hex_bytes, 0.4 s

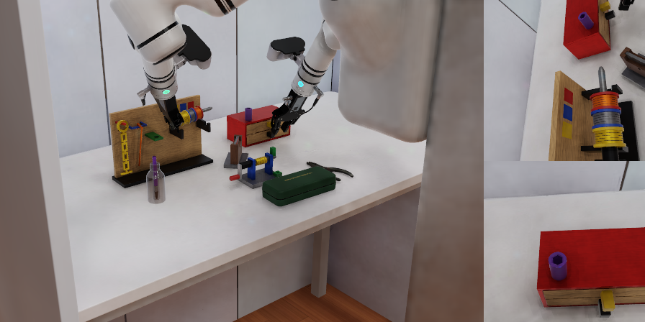R 97 525 1467, -32 85 42, 80 1 60, 25. L -155 446 1290, -1 73 68, 55 57 -61, 16. Camera 578, 0 39 92, 100 0 0

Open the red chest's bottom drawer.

81B80D7F87FE8057F5A1882D7BC8517BF77B88CFFF
